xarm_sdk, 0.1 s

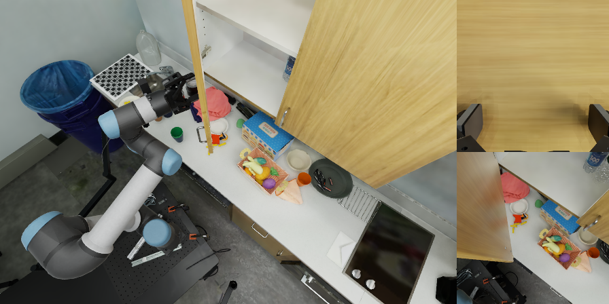R 443 76 755, 95 -30 0, 0 0 100, 85. Camera 123 -327 1272, 35 29 -89, 64 -77 0
arm.set_servo_cartesian([442.7, 75.6, 755.1, 90.3, -0.1, 72.7])
arm.set_gripper_position(850)

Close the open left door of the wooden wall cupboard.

arm.set_servo_cartesian([463.6, 61.0, 754.2, 90.3, -0.1, 73.0])
